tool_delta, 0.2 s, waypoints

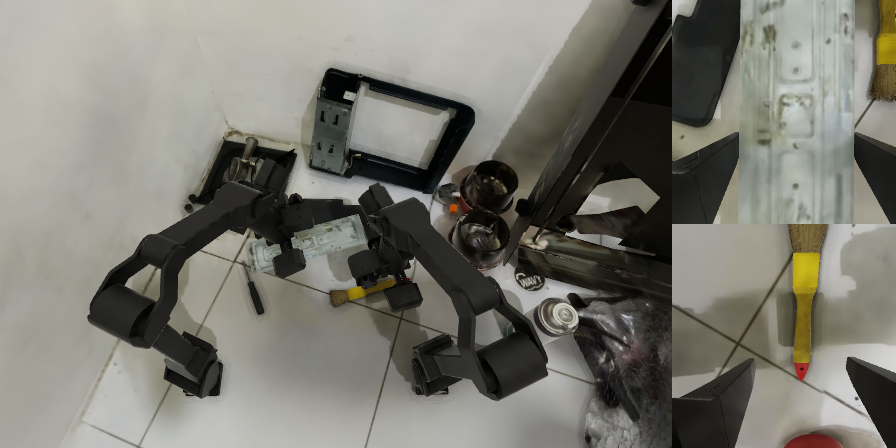R 105 773 296, 1 100 -1, -26 2 97, 67. L -94 783 378, 38 92 8, 27 -3 -96, 76. Camera 862, -1 88 48, 100 1 0

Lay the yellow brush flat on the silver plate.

R500500500500500500501 L495500527494493516489
